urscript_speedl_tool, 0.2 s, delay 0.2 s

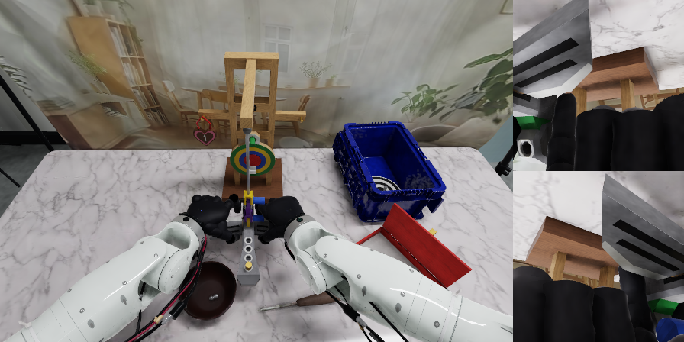R 23 629 388, -51 86 5, 0 6 -100, 46, tips -26 -125 202, -13 -181 197, -30 -138 94, -13 -137 83, 2 -129 80. L -67 624 389, 51 86 3, -1 -3 100, 60, tips -52 129 192, -40 197 189, -29 139 86, -18 136 76, 1 131 70. Camera 708, 0 73 68, 100 0 0

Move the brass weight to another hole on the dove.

speedl(in_tool([0.000, 0.000, 0.000, 0.00, 0.00, 0.00]), a=5) # right
rq_move(255) # right
set_thumb([0.000, 0.000, 0.000]) # right
set_index([0.000, 0.000, 0.000]) # right
set_middle([0.000, 0.000, 0.000]) # right
set_ring([0.000, 0.000, 0.000]) # right
set_little([0.000, 0.000, 0.000]) # right
speedl(in_tool([-0.086, -0.140, -0.072, 0.00, -0.24, 0.01]), a=5) # left
rq_move(89) # left
set_thumb([0.000, 0.000, 0.000]) # left
set_index([0.000, 0.000, 0.000]) # left
set_middle([0.000, 0.000, 0.000]) # left
set_ring([0.000, 0.000, 0.000]) # left
set_little([0.000, 0.000, 0.000]) # left
